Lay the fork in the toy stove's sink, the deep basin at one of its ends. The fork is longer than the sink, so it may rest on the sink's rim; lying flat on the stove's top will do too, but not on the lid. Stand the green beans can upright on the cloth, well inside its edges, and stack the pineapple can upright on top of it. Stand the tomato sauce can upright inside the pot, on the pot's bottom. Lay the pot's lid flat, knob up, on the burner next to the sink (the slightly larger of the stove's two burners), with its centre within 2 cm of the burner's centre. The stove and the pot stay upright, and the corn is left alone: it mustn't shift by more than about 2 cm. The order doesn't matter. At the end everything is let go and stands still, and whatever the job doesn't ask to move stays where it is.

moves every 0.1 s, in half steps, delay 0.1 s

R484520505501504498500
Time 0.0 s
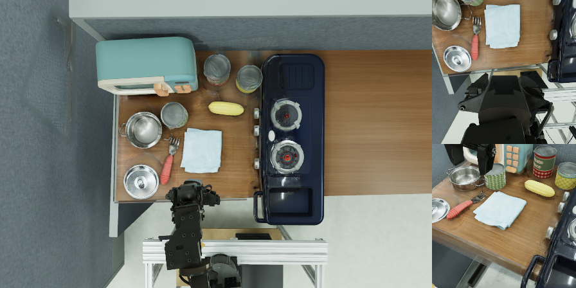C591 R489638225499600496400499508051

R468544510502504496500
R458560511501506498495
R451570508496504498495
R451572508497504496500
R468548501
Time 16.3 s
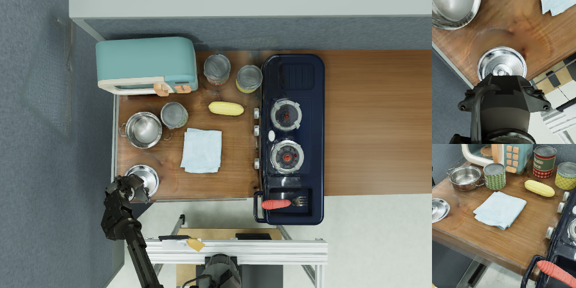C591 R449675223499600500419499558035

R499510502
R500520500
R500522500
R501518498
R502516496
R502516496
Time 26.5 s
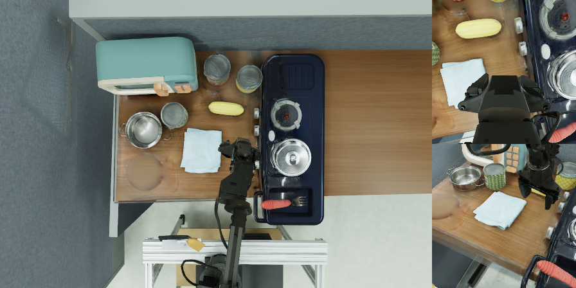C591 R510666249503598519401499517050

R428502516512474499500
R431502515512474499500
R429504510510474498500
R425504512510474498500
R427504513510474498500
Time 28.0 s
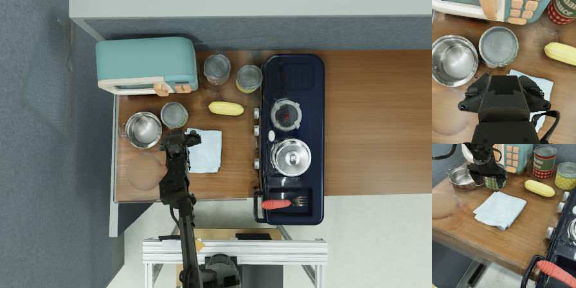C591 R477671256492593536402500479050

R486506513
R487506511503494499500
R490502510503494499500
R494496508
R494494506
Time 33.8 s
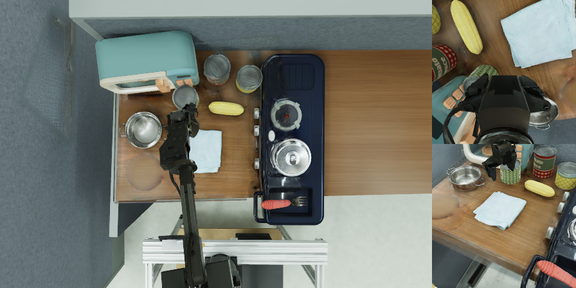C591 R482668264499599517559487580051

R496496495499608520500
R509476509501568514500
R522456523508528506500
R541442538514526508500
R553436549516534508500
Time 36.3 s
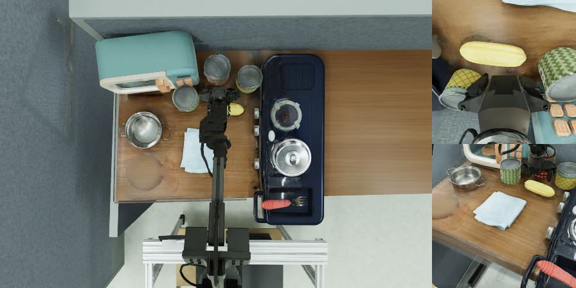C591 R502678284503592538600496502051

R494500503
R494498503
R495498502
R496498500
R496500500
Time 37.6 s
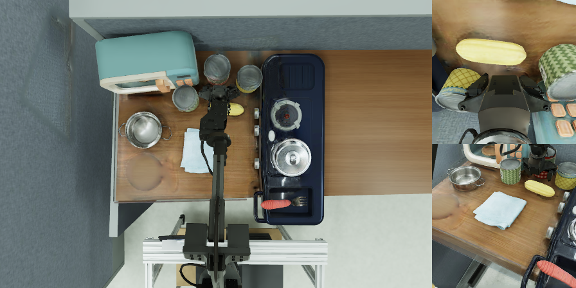C591 R502679287502591540600497501051

R501520532
R500512530
R501508528
R501506519
R501506514
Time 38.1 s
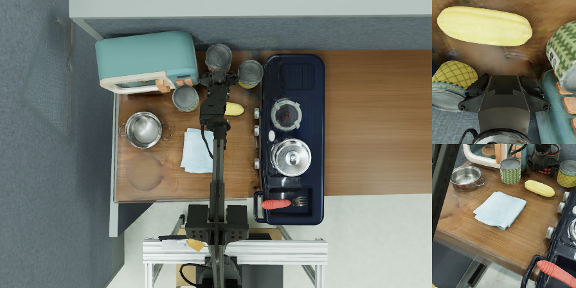C591 R502680295502591541600497502051

R502508510
R502506510
R501504512
R501506514
R501504519
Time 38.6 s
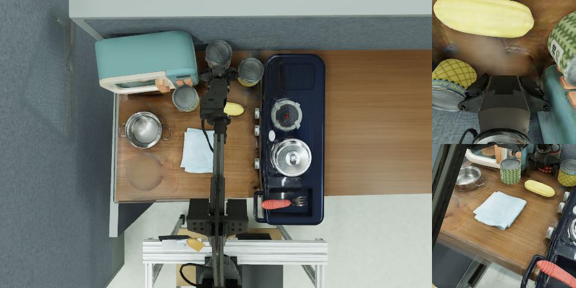C591 R502680296501593537600498502051

R502506517
R503506515505500498500
R501504514508500498500
R501506514508498498500
R501504514507500499500
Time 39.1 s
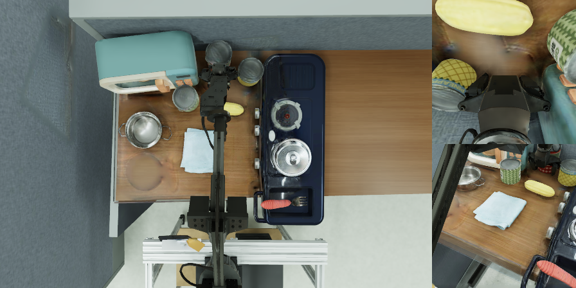C591 R502680297501594535600498502051

R501504514507500499500
R501506514508500498500
R501506514508500498500
R501504514507500499500
R501502514507500499500
R501500514507500499500
R500490516508500498500
R501478519510500498500
R502464517512500499500
R502448517513500498500
R502430517514500499500
R501422514514500499500
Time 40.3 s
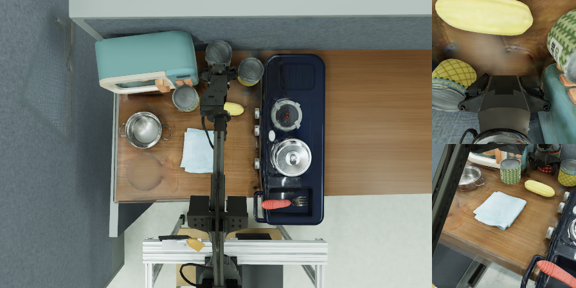C591 R502680296501594534600498502051

R500406513516498500500
R500400516517498498500
R501400514517500498500
R500400516519500499500
R499398515519498499500
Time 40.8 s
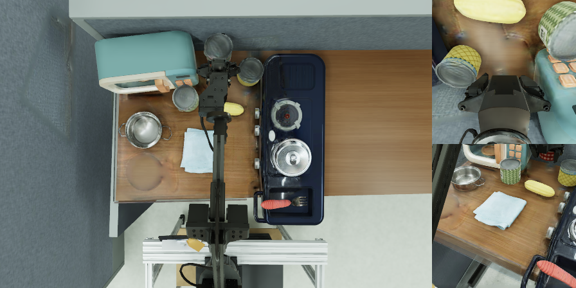C591 R502666296501593536600498502051

R501398514520500497500
R502426513519500499500
R500456509516500500500
R502482510522500498500
R502498510527500496500
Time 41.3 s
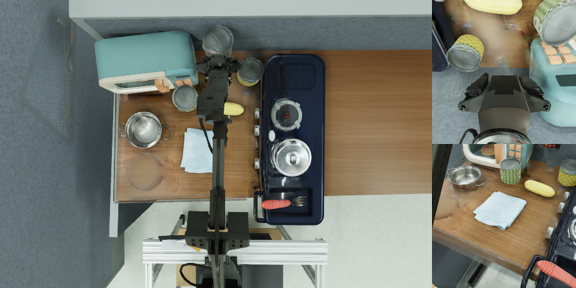C591 R501658297501591542600498502051

R500508509538500497500
R500514509544500498500
R500506509530500498500
R502506510529500497500
R501508512536498496500
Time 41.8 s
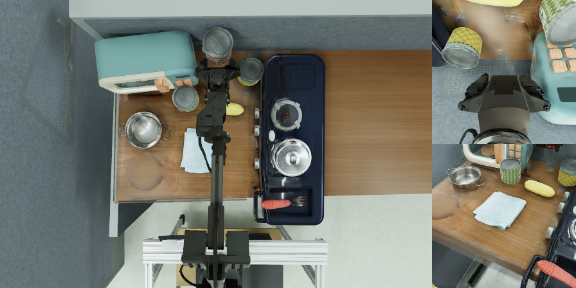C591 R501661297502578562600497501051

R502508510531498496500
R503508511529500497500
R502504513533500497500
R502504513533500497500
R502498513523500499500
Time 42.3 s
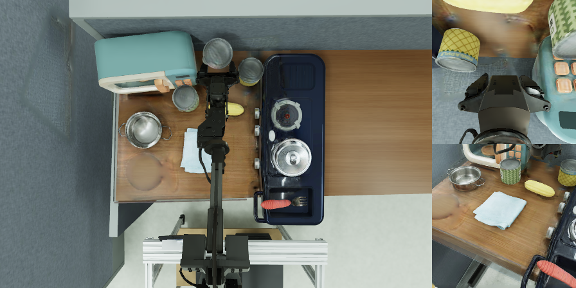C591 R502665297503564577600495500051

R500492516530500498500
R501488519542500497500
R500488513529500497500
R500482509514498499500
R499482506507498499500
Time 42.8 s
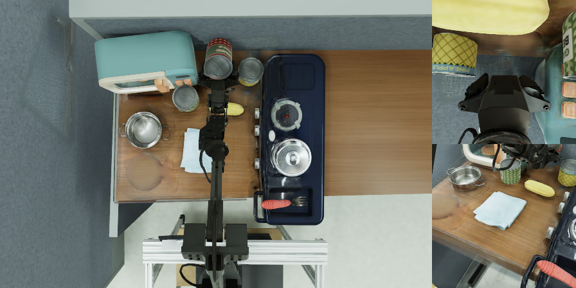C591 R502668300505547588600494498051

R500488504
R500486504
R501486503
R501488503
R501490503
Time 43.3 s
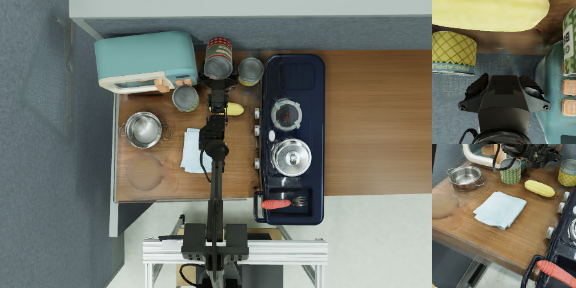C591 R502668300504547588600494498051

R499492502
R499492502
R499494502
R499494502
R499494502
hold
R500484487507500499500
R504472471513502500500
R503480443509502500500
R501512421498502499500
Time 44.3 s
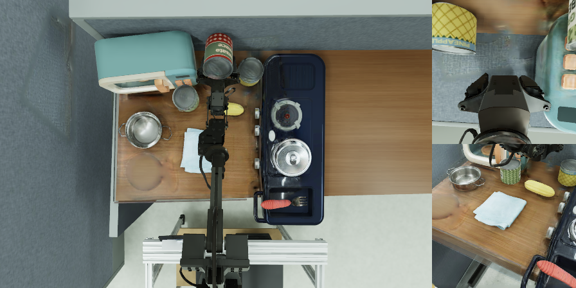C591 R502659299505534594600494497051

R501524435493502501500
R497524437493500501500
R492528426491498500500
R490530420488498501500
R481530424488494501500
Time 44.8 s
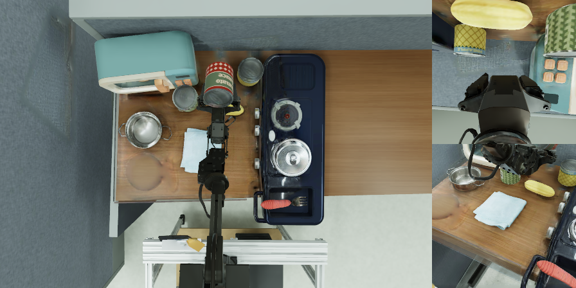C591 R502659281505533594600493497051

R471530426490492502500
R466530428488490501500
R451530435488484501500
R440528443489480499500
R438530447489478499500
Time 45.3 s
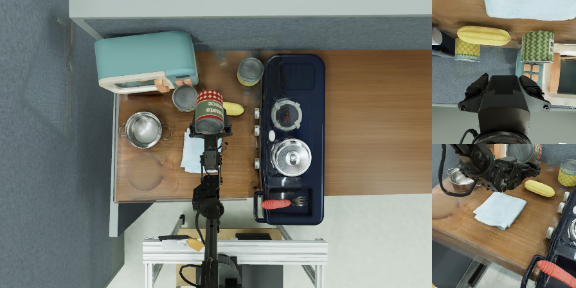C591 R494661268496534594600493506051

R433530451489476499500
R431530454489474499500
R434526458489474499500
R432528457489474499500
R430530456489472499500
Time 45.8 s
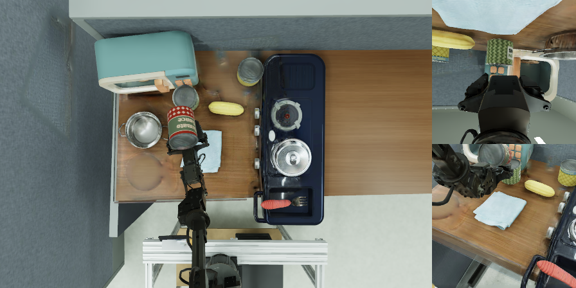C591 R479663260480535591597492524051

R434530458489474499500
R441534462485480499500
R452538467481484497500
R461540470480488494500
R473536474482492495500
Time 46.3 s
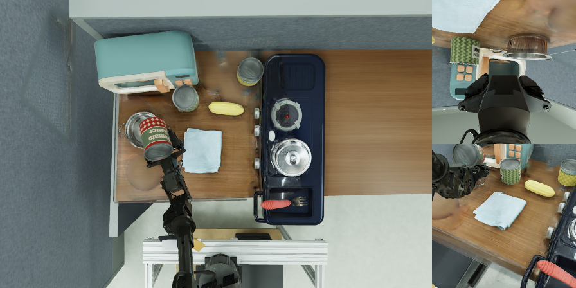C591 R464664254464537585590492542051

R483532480484496496500
R489534483485498494500
R490534485485500494500
R490534485483500493500
R491534486483500493500
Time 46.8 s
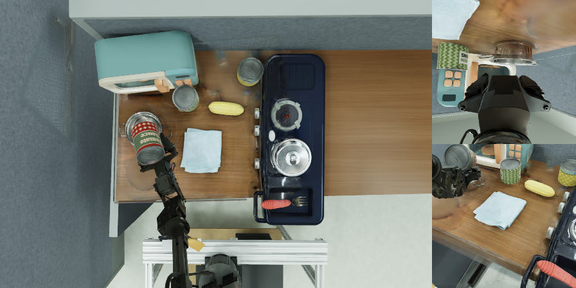C591 R459666252461542582589493545051

R491534486486500492500
R491534486486500492500
R494532486486500492500
R498528487488500493500
R501526489489500494500
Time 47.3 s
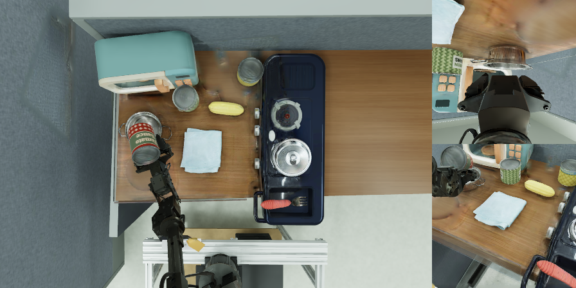C591 R457668251462546580589493546051

R503524490491500495500
R505524491491502495500
R505524491491502495500
R503524490491500495500
R502518492493500496500
R503510495
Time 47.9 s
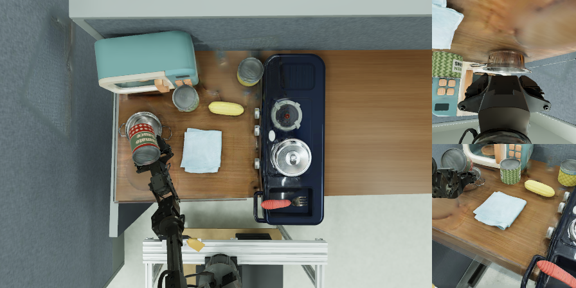C591 R457670250463548580589493546051

R502506496
R501506498
R501504498
hold
hold
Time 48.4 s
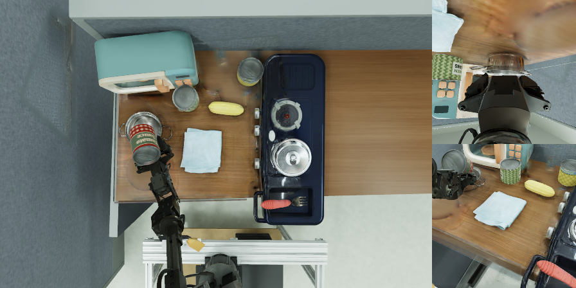C591 R457671250463549579589493546051

hold
R503508499488500496500
R503514499480500491500
R500504504488500493500
R497496510486502492500
R498498508474502489500
R499490511473502488500
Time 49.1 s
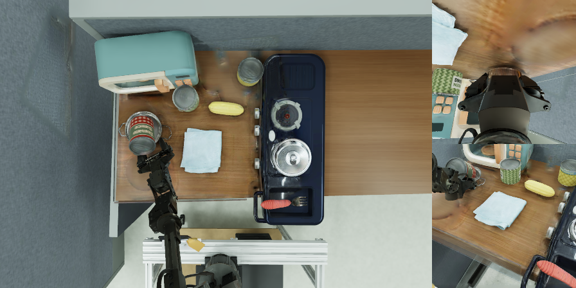C591 R458676248468567568588494547051

R498488512473500488500
R496486512473500488500
R497484514474500486500
R498486512487500491500
R499490511
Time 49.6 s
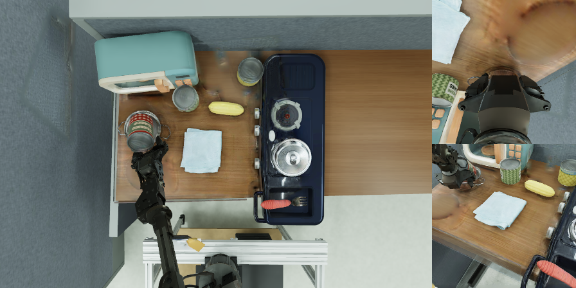C591 R456674249477585547587497549051

R502496505
R502496505
R502496505
R502494505
R502496505
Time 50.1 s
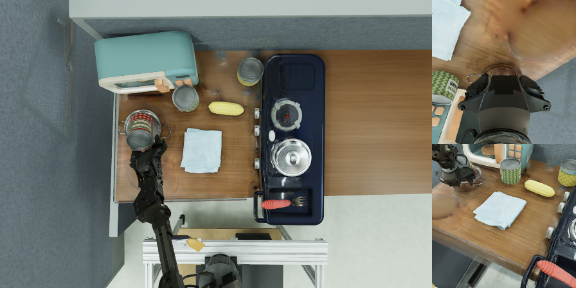C591 R456674249477585547587497549051

hold
hold
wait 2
R499500502496500498500
R500498504492502498500
R500498504490502497500
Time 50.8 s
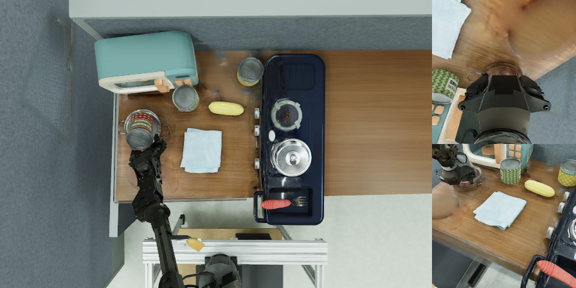C591 R456673250478586546587497549051

R500496504489500494500
R500498504489500494500
R497498505488502496500
R498502504492502498500
hold
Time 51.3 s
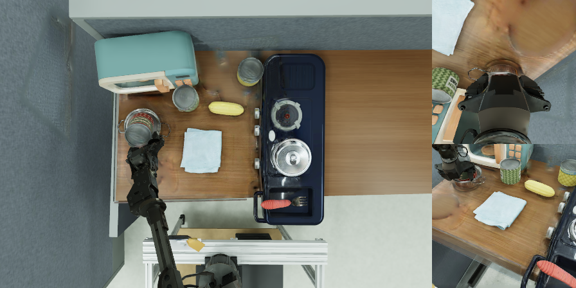C591 R455671251481590539587497549051

R501504498
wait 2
R501500503
R497496505
R498492508
R496492507
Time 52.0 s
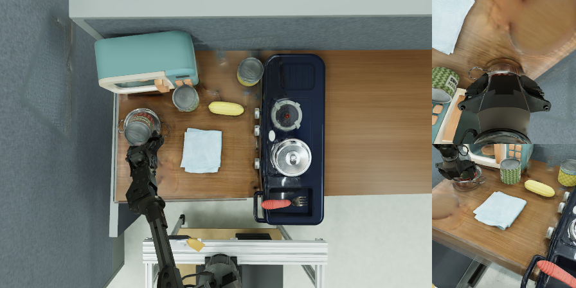C591 R455671252482590538587497549051

R496492507
R498492508
R498496504
hold
hold
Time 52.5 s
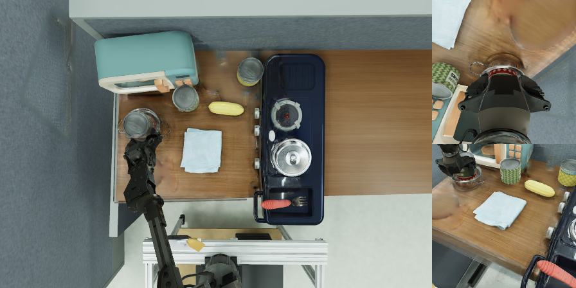C591 R455670253482590538587497549051

hold
R502488492499494497500
R508478481497492494500
R509468478497490494500
R511462474498488495500
R510464476498488495500
R511470474497490494500
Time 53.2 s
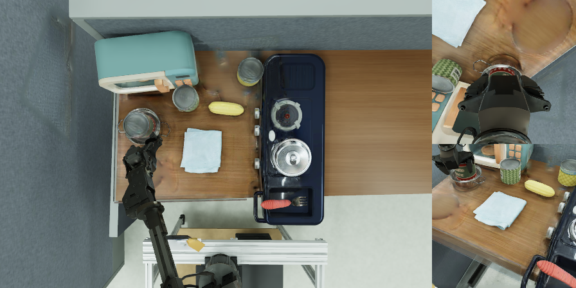C591 R457664249484593534582494556051

R507482483505450482500
R502494492513408471500
R503500495516398466500
R503502495516400466500
R503502495514398465500
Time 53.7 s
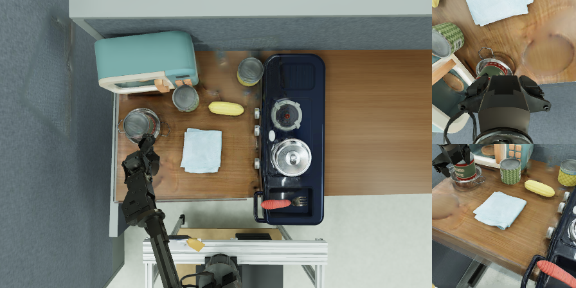C591 R458661248484593533528473592051

R501502494514398465500
R500500496515398467500
R502500496515398467500
R502500496516398466500
R502500496516400466500
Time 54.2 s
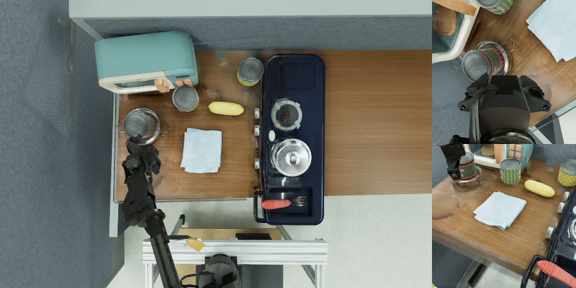C591 R458661248484593532426467558051

R501500498515398467500
R501500498515398467500
R525500495510450481500
R549500492503502495500
R569498498503514499500
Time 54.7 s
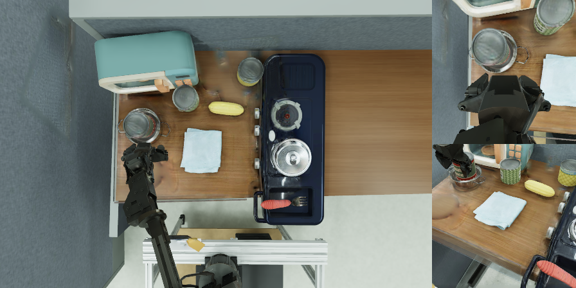C591 R460661248485594531401485500051

R577496505504514497500
R573498507504512497500
R560500523506498492500
R549502540508486486500
R525508552507504488500
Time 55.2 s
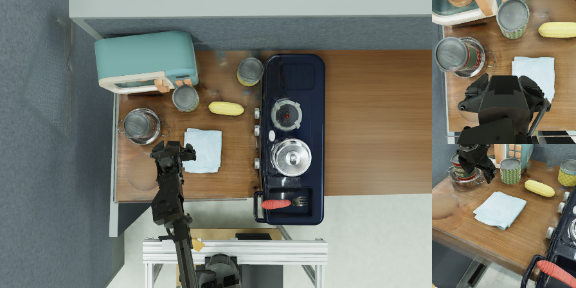C591 R477661251492594535400491502051

R505514559506526489500
R488520548502530492500
R480520537500530496500
R476520528500530496500
R476518528500532496500
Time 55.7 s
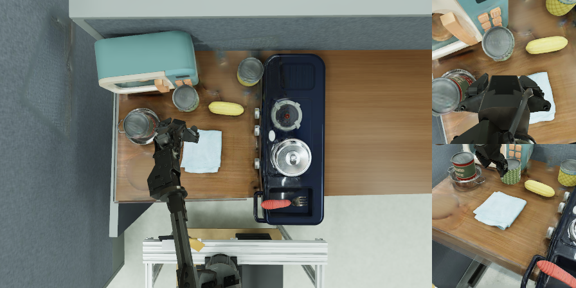C591 R478664263508592537405496531051

R479522527497530496500
R480522525499524497500
R485520519499518497500
R492516511499510497500
R493516510501506498500
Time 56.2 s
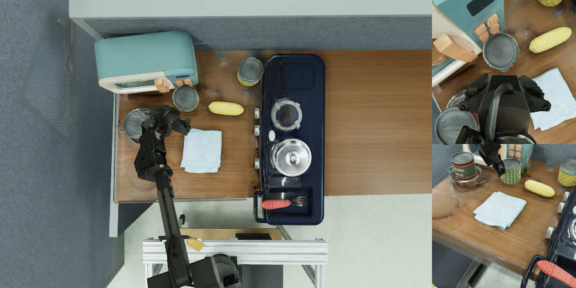C591 R475668268517593533413498550051

R496516507
R496514507501504498500
R496514507
R494514508500504500500
R494512506
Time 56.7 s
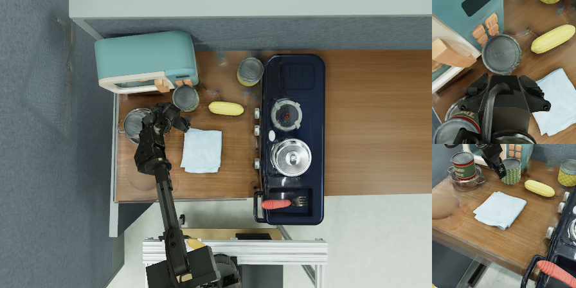C591 R475672271519593532416498554051

R495506504
hold
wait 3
R503500504503500504500
R510500507505502507500
R520500509502500501500
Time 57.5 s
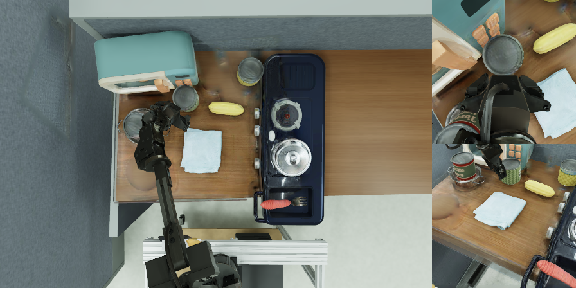C591 R475672272518593533416497554051

R524498510498496495500
R528498506497492496500
R528500503498490499500
R526500502500492500500
R518500500
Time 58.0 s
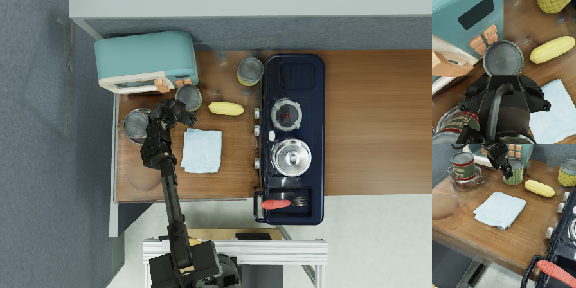C591 R480672273519592533412501548051

R513502500499496502500
R513502500499494502500
R518502500501494503500
R518502500501494503500
R515498501
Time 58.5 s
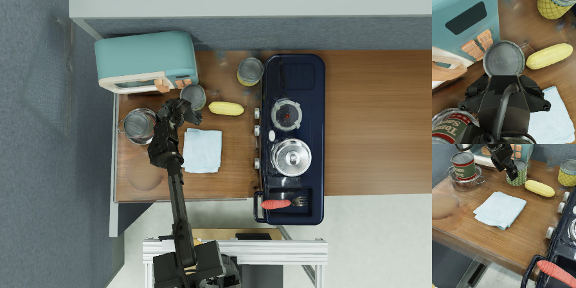C591 R483673274518593533410502543051

R507498499
hold
hold
hold
R510500503501496503500
R521500507502494501500
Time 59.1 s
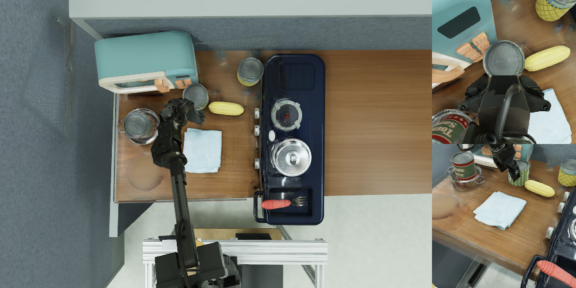C591 R484673274516593534409501541051

R527498510502492501500
R527500510500492500500
R526498511500492500500
R525500513501492503500
R526500516501492503500
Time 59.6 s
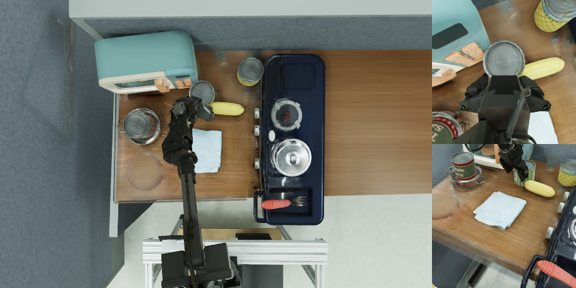C591 R489673276513593535406501533051

R525498518502492501500
R526496523502492501500
R526498527502490501500
R533506536502488501500
R535512541500484500500
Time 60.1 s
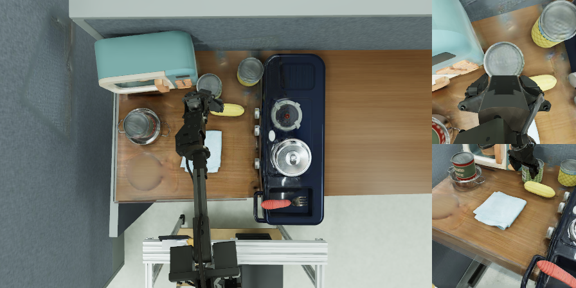C591 R494672280510593537403501524051

R531528539500486500500
R528538537500488500500
R520542535499488502500
R517536536500490500500
R511524526
